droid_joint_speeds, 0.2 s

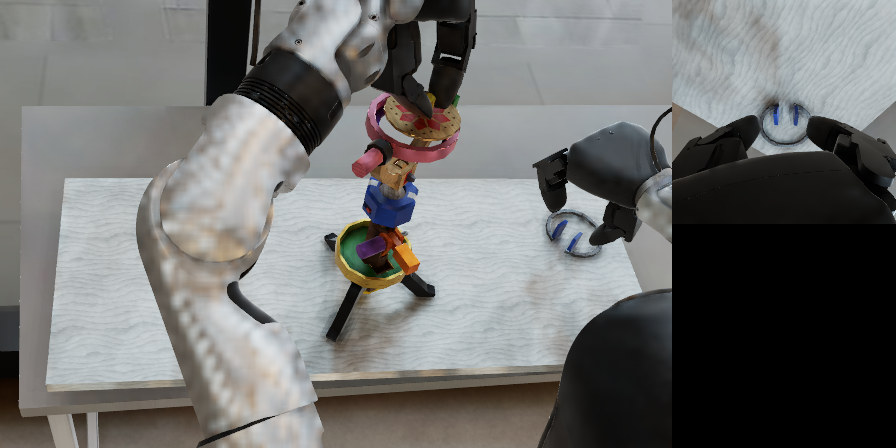R joints -61 -53 70 37 -17 -11 0, 402 -194 106, -2 -1 -100, 79 61 -2, 41, tips -22 74 125, -21 123 117, -53 60 56. L joints -105 42 -73 32 -24 14 -48, 348 24 316, -29 -16 -94, 71 -69 -10, 12, tips 1 73 125, 0 91 128, 42 40 58. Camera -135 202 780, 61 -16 -78, -8 -99 14

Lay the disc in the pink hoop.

[0.00, 0.00, 0.00, 0.00, 0.00, 0.00, 0.00, 0.61, 0.000, 0.000, 0.000, 0.000, 0.000, 0.000, 0.000, 0.000, 0.000, 0.01, 0.02, -0.01, -0.05, -0.01, 0.01, 0.02, 1.00, 0.000, 0.000, 0.000, 0.000, 0.000, 0.000, 0.000, 0.000, 0.000]
